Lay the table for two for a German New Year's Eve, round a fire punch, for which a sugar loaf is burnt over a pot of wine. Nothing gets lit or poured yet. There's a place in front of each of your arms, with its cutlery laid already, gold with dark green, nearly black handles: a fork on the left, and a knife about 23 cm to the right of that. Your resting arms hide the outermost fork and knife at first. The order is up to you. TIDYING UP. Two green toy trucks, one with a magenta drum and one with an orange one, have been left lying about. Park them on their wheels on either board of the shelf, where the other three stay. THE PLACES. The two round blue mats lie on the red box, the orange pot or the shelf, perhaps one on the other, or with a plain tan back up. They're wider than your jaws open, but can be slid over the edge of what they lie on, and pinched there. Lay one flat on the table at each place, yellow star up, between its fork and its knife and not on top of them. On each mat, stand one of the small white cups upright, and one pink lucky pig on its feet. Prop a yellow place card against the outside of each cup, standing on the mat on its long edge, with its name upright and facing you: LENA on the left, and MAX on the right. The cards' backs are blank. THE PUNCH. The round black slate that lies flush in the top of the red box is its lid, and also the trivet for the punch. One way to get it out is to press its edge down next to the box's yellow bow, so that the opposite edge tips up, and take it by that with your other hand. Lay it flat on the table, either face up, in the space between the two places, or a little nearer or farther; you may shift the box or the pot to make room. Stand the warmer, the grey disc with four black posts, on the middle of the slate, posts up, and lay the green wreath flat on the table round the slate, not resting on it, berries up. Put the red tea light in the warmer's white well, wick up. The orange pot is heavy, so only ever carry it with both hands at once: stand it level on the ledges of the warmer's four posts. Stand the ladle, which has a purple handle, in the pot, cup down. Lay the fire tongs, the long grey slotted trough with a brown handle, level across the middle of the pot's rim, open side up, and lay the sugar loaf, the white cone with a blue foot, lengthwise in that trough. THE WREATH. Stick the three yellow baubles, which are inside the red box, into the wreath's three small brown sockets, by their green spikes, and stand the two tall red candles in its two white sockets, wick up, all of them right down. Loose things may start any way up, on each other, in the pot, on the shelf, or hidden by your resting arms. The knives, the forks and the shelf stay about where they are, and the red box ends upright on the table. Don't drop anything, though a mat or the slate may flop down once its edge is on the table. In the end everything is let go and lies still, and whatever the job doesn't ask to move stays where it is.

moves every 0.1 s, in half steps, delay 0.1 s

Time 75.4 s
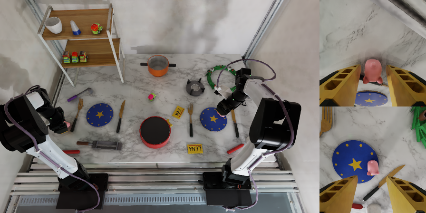C560 R582700361491599513578499563055 L380714342501600500455500589046

L499498502500500500494
L499496502500500500494
L499496502500500500494
L499496502500500500494
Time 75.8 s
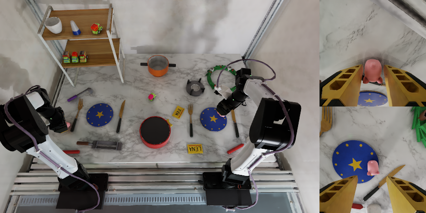C560 R582700361491599513578499563055 L380714342501600500455500589037

L499498502500500500494
L499498502500500500494
L499498502500500500494
L499498502500500500494
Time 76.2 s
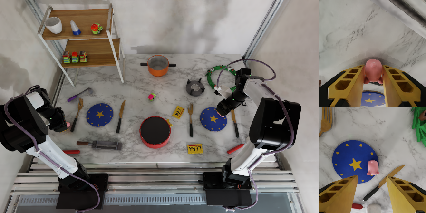C560 R582700361491599513578500563055 L380714342501600500455500589028

L499498502500500500494
L499498502500500500494
L499498502500500500494
L500498500500500500494
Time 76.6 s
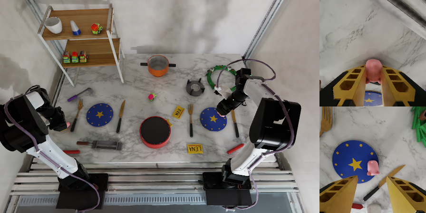C560 R582700361491599513578500563055 L380714342500600500455500589022

L500500500500500500495
L501500498500500500495
L501500498500500500507
L501500496
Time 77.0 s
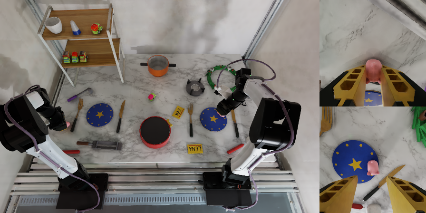C560 R582700361491599513578500563055 L380714342500600500455500589021

L501472498
L500444500
L500448500
L500462500
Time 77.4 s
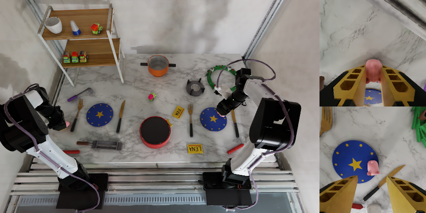C560 R582700361491599513578500563055 L379711343501600499455501589021

L504478495
L503484497
L501484498
L500484500
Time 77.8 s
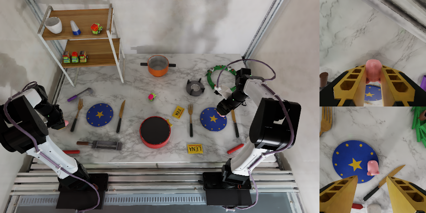C560 R582700361491599513578500563055 L380710342502600498455502589021

L500484500
L500486500
L501490498
hold
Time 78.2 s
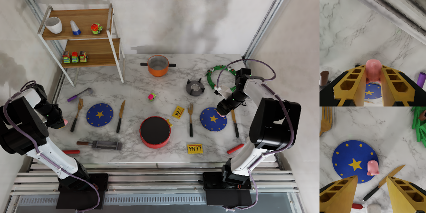C560 R582700361491599513578500563055 L379708342500600501455500589021

L503504497
L503504497
L503504497
L503504497
L503504497
L503504497
L501504496
hold
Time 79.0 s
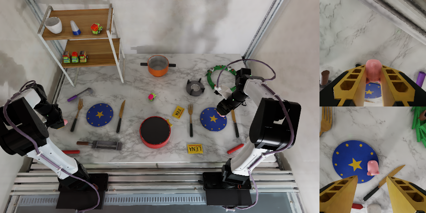C560 R582700361491599513578500563055 L380708342500600501455500589021

hold
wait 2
L528498510499526504500
L559494519500550508500
L576490540505566512500
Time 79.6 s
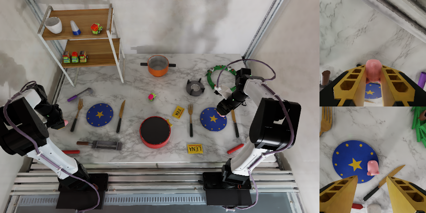C560 R582700361491599513578499563055 L382708342501600500458501591021

L573484558510572515500
L560486561510570517500
L556490558508568517500
L575488567509580519500
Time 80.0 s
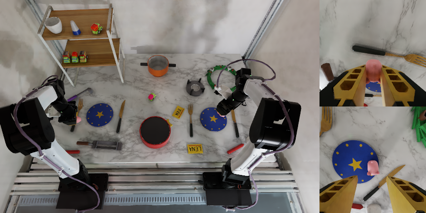C560 R582700361491599513578499563055 L397707347500600500491500600021

L590484578511592520500
L609480593512606522500
L618476604514614523500
L609484598512606522500
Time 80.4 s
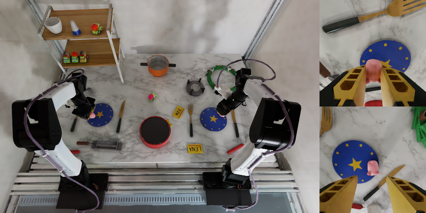C560 R582700361491599513578499563055 L415705355495600504538498592021

L597496582509594521500
L555514561508564517500
L524528548507538512500
L504538538507520510500
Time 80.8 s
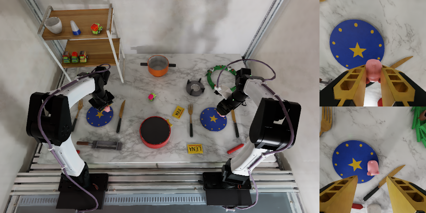C560 R582700361491599513578499563055 L431704364494599509574498568021

L495542538508512509500
L495544534508508509500
L492548527506506508500
L493540523506506508500
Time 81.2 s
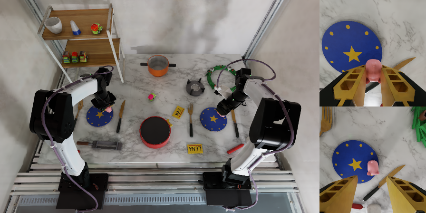C560 R582700361491599513578499563055 L432708365493599510576499565021

L493530523506506508500
L493520525507506506500
L493518525507504506500
L493518523507504506500
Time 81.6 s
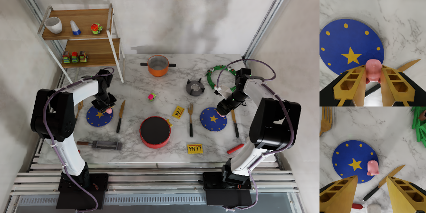C560 R582700361491599513578499563055 L432710365493599510577499564021

L496518522505506505500
L495516519505504505500
L496510513503504505500
L497502510
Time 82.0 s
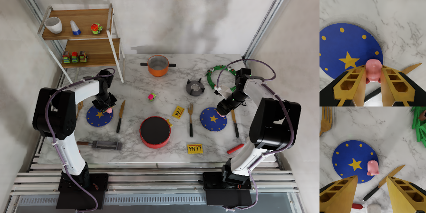C560 R582700361491599513578499563055 L431712367491599511578500563021

L498498506
hold
hold
hold
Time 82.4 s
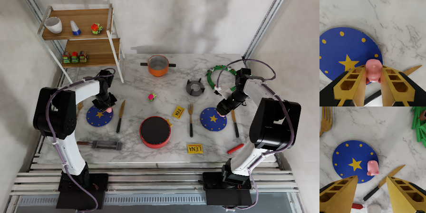C560 R582700361491599513578499563055 L431712368490599512578500562021

L500498500500498500540
L501498498500498500540
L502468499502498499532
L504438499504498499510
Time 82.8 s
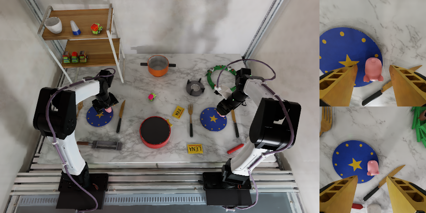C560 R582700361491599513578499563055 L431712368490599512578500562063

L505416497505500497505
L507398491
L491378493509502498500
L478370496511504499500
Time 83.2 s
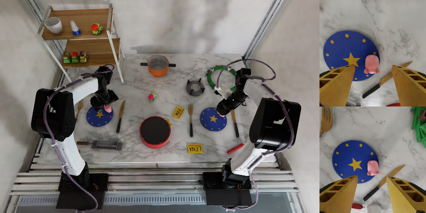C560 R582700361491599513578499563055 L431705369490599514578499562070

L463354512518510501500
L450342523525516501500
L442330536530520502500
L443326538534522504500
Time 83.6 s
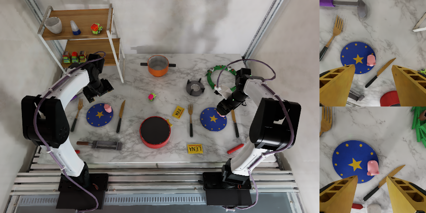C560 R582700361491599513578499563055 L426687374491596525581493558070

L447324541537524508500
L447324539538526511500
L444322542542526514500
L441320546545526517500
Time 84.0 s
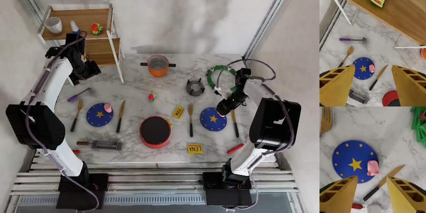C560 R582700361491599513578499563055 L416663385488589543586487549070

L438324549548524522500
L439330555548524528500
L434344562546522534500
L431354576548520536500
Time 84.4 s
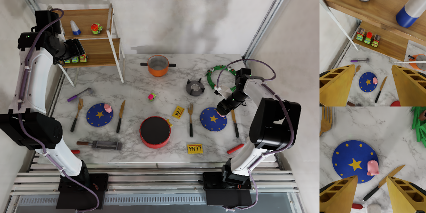C560 R582700361491599513578499563055 L404636393482574565591488539070

L433378583543516537500
L437392584544514535500
L456426573534510526500
L472452561527508516500
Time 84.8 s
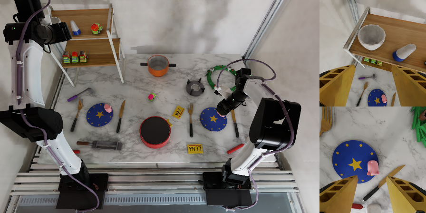C560 R582700361491599513578499563055 L393622405475558577595499532070

L486460542523506508500
L492458527519504505500
L495452517520504504500
L494452513520504502500
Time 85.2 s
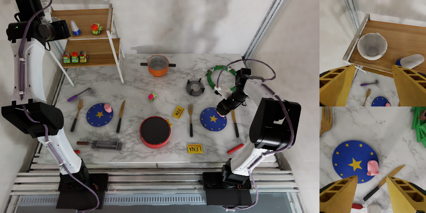C560 R582700361491599513578499563055 L392623409474557578595502530070

L494454513518502501500
L497456512518502501500
L497460510516502501500
L500472508512502501500
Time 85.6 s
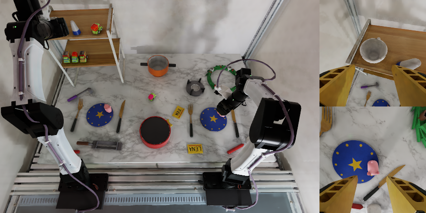C560 R582700361491599513578499563055 L391620410473553580595501531070

L501480502506504500500
L504488501
L504492499
L502504499
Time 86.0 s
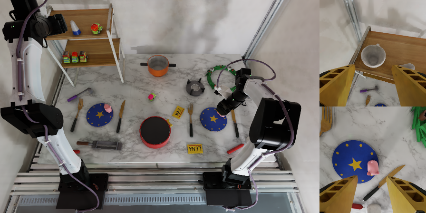C560 R582700361491599513578499563055 L390616411474549583596500530070

L502508499
L501508498
L501508498
L501508498
L501508498
L501508498
L501508498
L501508498
L500500492502506501509
L502492486506512500509
